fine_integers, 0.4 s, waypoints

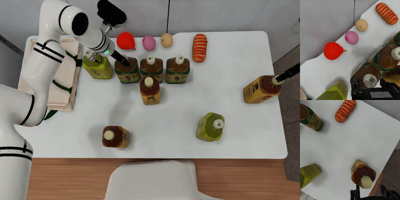R 390 -425 251, 1 0 -100, 49 -87 0, 53. L 486 123 192, 19 -17 -97, -67 -74 0, 53. Camera 155 -6 848, 25 4 -97, -1 -100 -4
38973,-42529,25052,30386,7902,171,5291,48566,12303,19242,28265,-10831,3682,5290

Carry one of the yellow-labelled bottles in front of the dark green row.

38994,-42475,21500,30417,7900,76,4462,48506,12350,19180,28279,-10795,3632,5368
